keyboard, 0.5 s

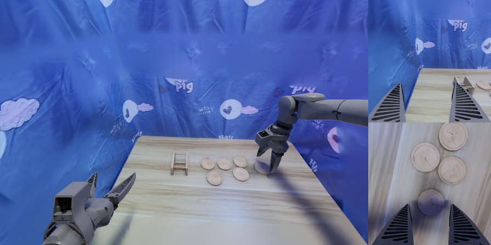R 409 607 497, 0 100 0, -17 0 98, 95. L -234 434 299, 0 35 94, 100 1 0, 119. Base. Camera 660, 0 58 81, 100 0 0

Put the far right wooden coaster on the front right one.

R> a2 f4 w4 z2
